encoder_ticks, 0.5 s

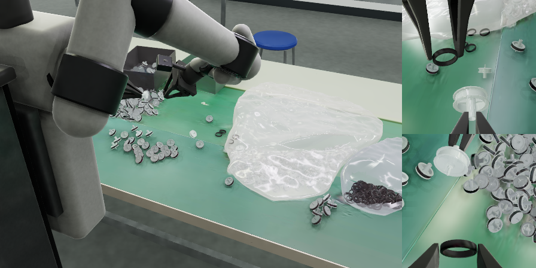R joints -53 22 -64 -61 6 -29 -53, 492 27 132, -8 72 -69, 81 45 38, 24. L joints -31 57 -57 -88 29 -33 -35, 450 104 130, 28 -91 -32, -94 -20 -27, 4. Camera -441 -506 692, 76 34 -55, 41 -91 0
1450,2303,1325,1350,2112,1718,1450,24,1694,2699,1395,1051,2378,1674,1654,4

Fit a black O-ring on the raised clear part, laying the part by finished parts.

1491,2334,1322,1295,2247,1797,1461,14,1694,2699,1395,1051,2378,1674,1654,0
